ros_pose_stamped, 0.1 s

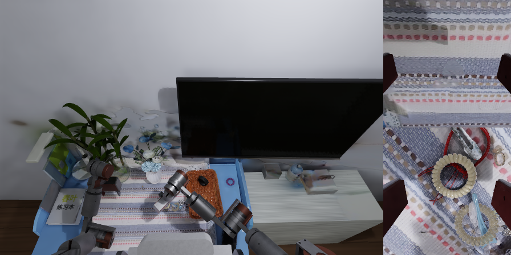R 407 115 62, 18 19 -97, 72 -69 0, 69. L 463 432 86, -1 0 -100, -2 -100 0, 84. Camera -51 -37 1222, 67 -1 -75, -2 -100 -1
right_pose: {position: {x: 0.4068, y: 0.1154, z: 0.0622}, orientation: {x: -0.913, y: -0.387, z: -0.119, w: 0.052}}
right_gripper: {position: 0.0689}
left_pose: {position: {x: 0.4634, y: 0.4321, z: 0.0865}, orientation: {x: -1.000, y: 0.010, z: 0.006, w: 0.001}}
left_gripper: {position: 0.0840}

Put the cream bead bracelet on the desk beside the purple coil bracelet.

right_pose: {position: {x: 0.4069, y: 0.1153, z: 0.0623}, orientation: {x: -0.913, y: -0.387, z: -0.119, w: 0.052}}
right_gripper: {position: 0.0682}
left_pose: {position: {x: 0.4634, y: 0.4322, z: 0.0865}, orientation: {x: -1.000, y: 0.010, z: 0.006, w: 0.001}}
